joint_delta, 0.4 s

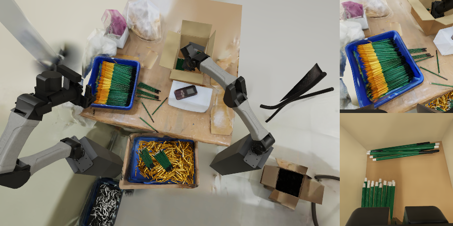R joints -14 158 148 -46 21 49, 522 -121 18, 63 3 -77, -23 -94 -23, 0. L joints 25 55 70 -56 4 3, 212 354 265, 63 -40 -66, -54 -84 0, 74. Camera -164 3 1000, 36 -1 -93, -2 -100 1

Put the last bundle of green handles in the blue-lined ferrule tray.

R495489501515374539500 L500500500500500500501
